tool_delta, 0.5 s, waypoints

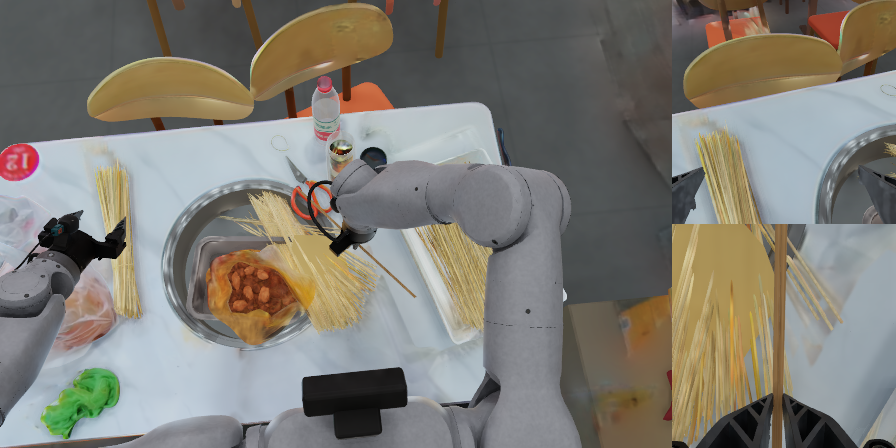R 30 1173 401, -1 100 0, 71 1 70, 4. L -454 1052 406, 12 58 81, 99 2 -16, 83. Camera 1285, -1 94 35, 100 1 0

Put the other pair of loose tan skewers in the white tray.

R371632498499503534496 L500500500
